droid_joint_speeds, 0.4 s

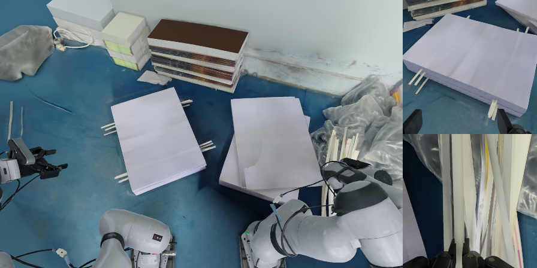R joints 40 -14 -106 -154 -10 168 -40, 245 -656 100, 26 -9 -96, -33 -95 0, 11. L joints -17 -58 72 -128 8 104 85, 274 594 368, 52 -50 -69, -70 -72 0, 89. Camera -86 21 1237, 47 0 -88, -1 -100 -1

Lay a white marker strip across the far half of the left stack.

[-1.44, -0.44, 1.45, 0.00, -0.43, -0.46, 0.40, 1.00, 0.00, 0.00, 0.00, 0.00, 0.00, 0.00, 0.00, 0.00]
